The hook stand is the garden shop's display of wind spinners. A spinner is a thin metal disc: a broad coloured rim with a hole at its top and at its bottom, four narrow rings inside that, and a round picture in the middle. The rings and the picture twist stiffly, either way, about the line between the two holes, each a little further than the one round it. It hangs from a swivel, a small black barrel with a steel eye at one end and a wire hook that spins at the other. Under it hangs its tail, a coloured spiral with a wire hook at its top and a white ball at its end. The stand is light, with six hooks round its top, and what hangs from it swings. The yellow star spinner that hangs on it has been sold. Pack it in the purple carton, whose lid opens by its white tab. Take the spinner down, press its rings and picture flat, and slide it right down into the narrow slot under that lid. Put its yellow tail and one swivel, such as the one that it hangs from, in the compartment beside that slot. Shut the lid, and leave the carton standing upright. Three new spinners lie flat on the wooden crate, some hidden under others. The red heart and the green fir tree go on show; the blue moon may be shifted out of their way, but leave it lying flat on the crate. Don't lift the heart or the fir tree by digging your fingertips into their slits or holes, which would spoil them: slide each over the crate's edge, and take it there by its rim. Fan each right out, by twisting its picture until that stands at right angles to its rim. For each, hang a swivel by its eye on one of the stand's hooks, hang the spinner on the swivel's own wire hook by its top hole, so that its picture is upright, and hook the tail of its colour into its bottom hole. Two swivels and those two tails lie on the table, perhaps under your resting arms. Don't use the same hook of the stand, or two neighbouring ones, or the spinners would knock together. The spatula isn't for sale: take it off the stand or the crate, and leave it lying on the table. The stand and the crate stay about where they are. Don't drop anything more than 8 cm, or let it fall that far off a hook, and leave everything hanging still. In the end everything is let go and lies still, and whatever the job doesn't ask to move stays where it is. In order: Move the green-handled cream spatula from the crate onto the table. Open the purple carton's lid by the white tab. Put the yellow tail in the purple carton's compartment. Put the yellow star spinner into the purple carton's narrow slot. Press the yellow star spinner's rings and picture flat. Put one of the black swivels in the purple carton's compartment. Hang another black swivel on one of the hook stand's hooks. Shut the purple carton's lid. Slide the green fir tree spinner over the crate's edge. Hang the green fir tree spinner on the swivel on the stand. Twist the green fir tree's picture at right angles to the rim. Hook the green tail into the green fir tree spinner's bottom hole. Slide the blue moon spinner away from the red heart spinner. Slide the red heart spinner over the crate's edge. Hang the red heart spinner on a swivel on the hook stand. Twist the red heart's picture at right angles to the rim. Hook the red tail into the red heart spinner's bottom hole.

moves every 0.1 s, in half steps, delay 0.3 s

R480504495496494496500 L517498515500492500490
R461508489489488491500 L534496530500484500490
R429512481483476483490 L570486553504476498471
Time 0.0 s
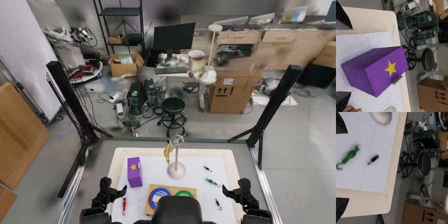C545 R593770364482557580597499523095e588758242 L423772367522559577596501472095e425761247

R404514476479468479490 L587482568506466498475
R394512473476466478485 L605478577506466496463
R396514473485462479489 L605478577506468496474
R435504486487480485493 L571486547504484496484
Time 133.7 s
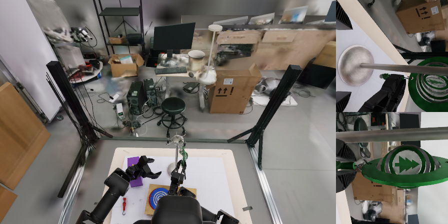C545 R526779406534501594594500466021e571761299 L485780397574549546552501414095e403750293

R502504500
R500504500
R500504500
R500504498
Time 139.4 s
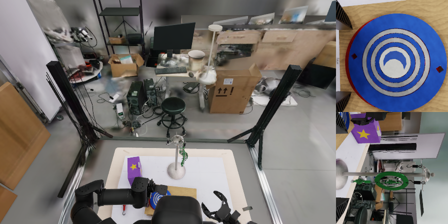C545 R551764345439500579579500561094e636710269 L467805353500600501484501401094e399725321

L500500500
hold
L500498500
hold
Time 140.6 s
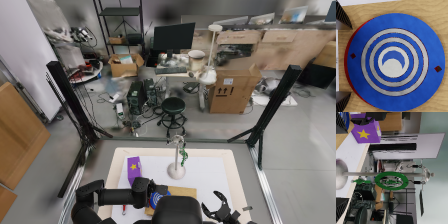C545 R551764345439500579579500561094e636710269 L468805353500600501485501401095e400725322

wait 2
L506500500
L512500499
L520500499
L526500498
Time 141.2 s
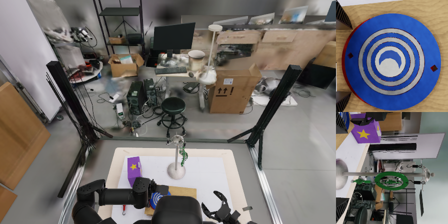C545 R551764345439500579579500561094e636710269 L469805353500600501485501401095e401725323

L532500496
L534500494
L534500494
L534502496
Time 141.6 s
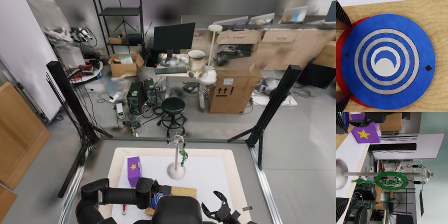C545 R551764345439500579579500561094e636710269 L474804352500600501484501401095e405726325

L534502496
L534500496
L534502496
L534502496
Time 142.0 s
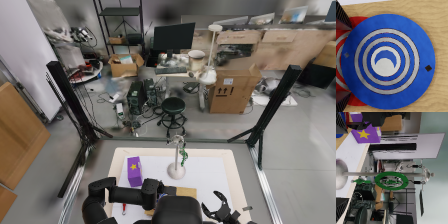C545 R551764345439500579579500561094e636710269 L481805351500600501484501401095e411729329

L531506490
L531512484
L531510488
L533506490
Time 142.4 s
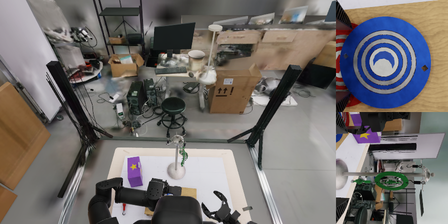C545 R551764345439500579579500561094e636710269 L488803351501600502484502401095e418733330

L533508490
L534508492
L532510492
L531512490
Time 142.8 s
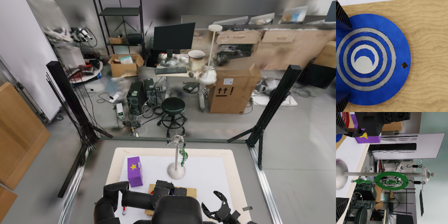C545 R551764345439500579579500561094e636710269 L495804349501600501484502401095e426739329

L531512490
L531512488
L500500500500500500500
L500500500
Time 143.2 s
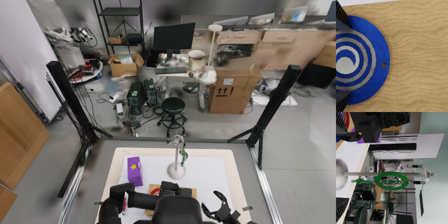C545 R551764345439500579579500561094e636710269 L502804348501600502484502401095e432742328

L498504506
L508504499
L498504498
hold
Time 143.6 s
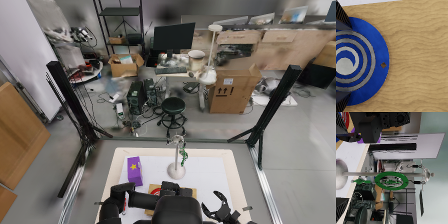C545 R551764345439500579579500561094e636710269 L503804348501600502484502401095e433742329

hold
hold
hold
L494498500
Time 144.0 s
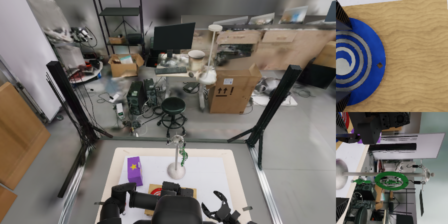C545 R551764345439500579579500561094e636710269 L504804348501600502484502401095e433742329

L490492501
L476486504
L468480506498498502500
L454486507
L449490509
L464496504
L472498502498498500500
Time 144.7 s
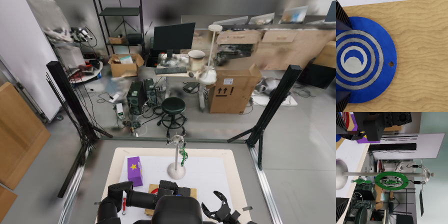C545 R551764345439500579579500561094e636710269 L499802348501600500484500401095e429740329

L470500502e472482500
L468500506e470478502
L474494506
L486496503
